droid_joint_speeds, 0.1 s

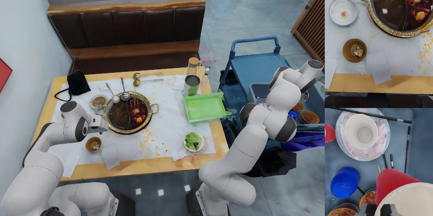R joints -36 40 -18 -72 9 123 -96, 504 -925 339, 8 -20 -98, 100 -4 9, 3. L joints 0 -38 0 -159 -1 121 44, 327 329 356, 0 -2 -100, 2 -100 2, 78. Camera -124 -48 1258, 54 -3 -84, -8 -100 -2

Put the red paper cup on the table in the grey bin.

[-0.03, 0.29, 0.05, -0.03, 0.04, 0.31, 0.00, 1.00, 0.00, 0.00, 0.00, 0.00, 0.00, 0.00, 0.00, 0.00]
